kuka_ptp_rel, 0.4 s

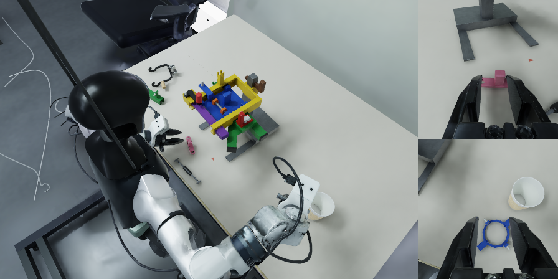R joints 30 -96 -53 4 68 54 41, 267 -336 174, 63 19 -76, 30 -95 1, 33. L joints 3 63 -46 -55 -41 13 47, 199 71 65, 84 -34 -42, -37 -93 -1, 28. Camera -35 -357 824, 34 40 -85, 76 -65 0

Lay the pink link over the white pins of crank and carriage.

R: GRIP(32.4)
L: PTP_REL {A1 -1.25, A2 0.40, A3 -0.71, A4 -0.46, A5 -1.11, A6 0.02, A7 -0.05}
L: GRIP(29.0)
